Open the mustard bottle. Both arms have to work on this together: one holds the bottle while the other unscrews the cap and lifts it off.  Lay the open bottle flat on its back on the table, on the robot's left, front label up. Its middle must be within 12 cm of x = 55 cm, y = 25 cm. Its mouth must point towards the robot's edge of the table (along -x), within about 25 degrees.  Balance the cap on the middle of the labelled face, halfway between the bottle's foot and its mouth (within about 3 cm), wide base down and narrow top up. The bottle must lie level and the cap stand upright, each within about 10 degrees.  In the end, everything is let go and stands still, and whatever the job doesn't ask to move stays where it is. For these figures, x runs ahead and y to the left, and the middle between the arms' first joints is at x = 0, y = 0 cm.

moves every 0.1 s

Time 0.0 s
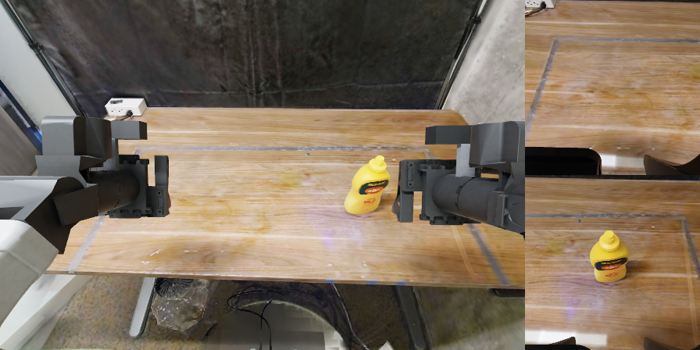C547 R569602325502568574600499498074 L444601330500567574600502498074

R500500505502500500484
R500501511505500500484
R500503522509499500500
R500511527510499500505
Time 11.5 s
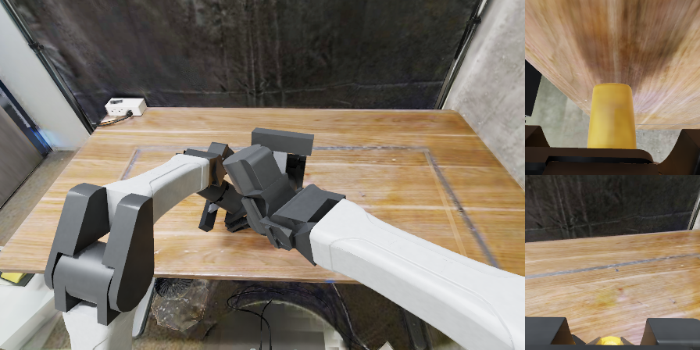C547 R511603344525534591597497475018 L509632341570571493511498599043

L497506503500499503489
L497506503500499503489
L497505503
L497505503
R499500500500491500490 L498504503
R498499501500482501490 L498504503
R495499498499462500490 L498503502
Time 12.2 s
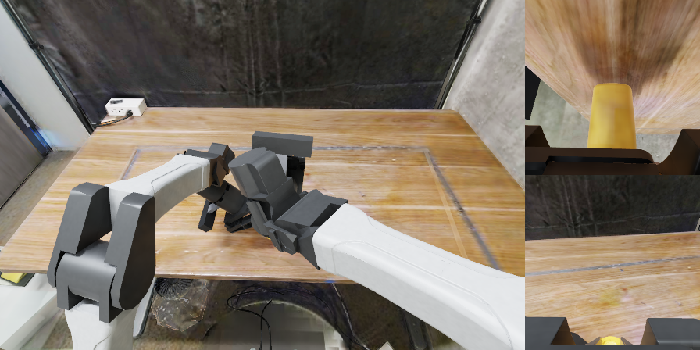C547 R510606345516535592599497484018 L508634342568573494510499599042

R494494495499445500490
R492491492500429499490 L500495500
R490491490502420498490 L501495499
R488492487504418498490 L501496498
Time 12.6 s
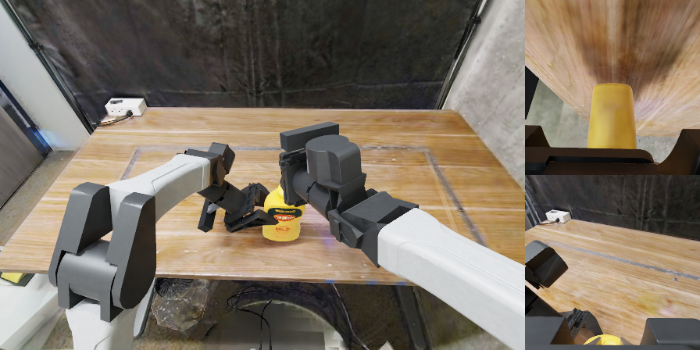C547 R510606346466539585593503536018 L508634343568573494508501600042

R487492484506418499490 L500497497502502498490
R487490485507431500490 L500497497503502498490
R486489488509444503490 L500497498502502498490
R487485490510464505490 L500497498
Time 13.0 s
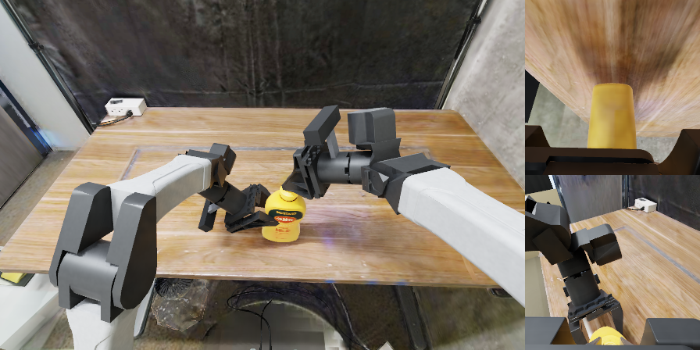C547 R509605344419540542548505588018 L508635342567574494510499600042

R490484493509478505490 L501495498
R492482494506487503490 L502495498
R496483497502492502490 L502495498
R498487500501495501490 L502494499
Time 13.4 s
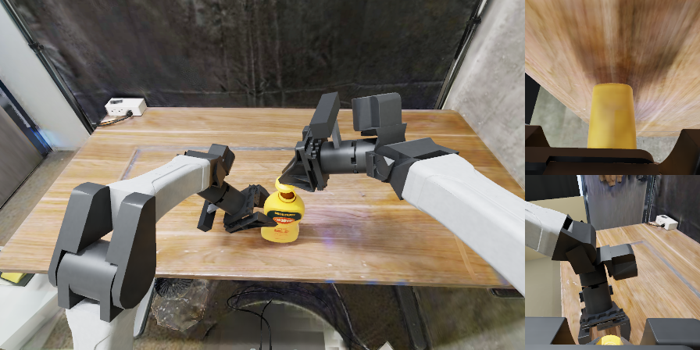C547 R507597342412535533535501594018 L508635342567574494511498599042

R499491501501497501490 L502494500
L502494500
R501505501 L501495501
R501506500 L501496501
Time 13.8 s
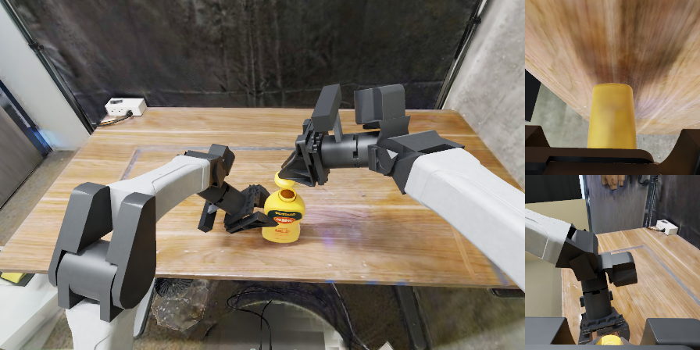C547 R507594342412534533535500594018 L508634342569572493511499599042

R501506501 L501496501
R501506501 L500497501
R501506501 L500497501
R501505501 L500497501
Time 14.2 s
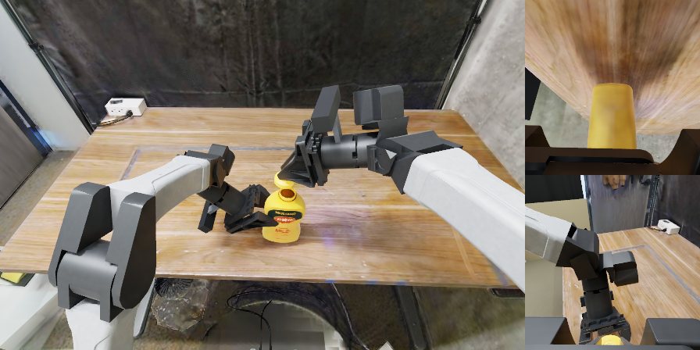C547 R507595342412535531534500594018 L508634342569572493510499599042

R502504501 L500497500
R502502501 L500497501
L500497501
L500497501
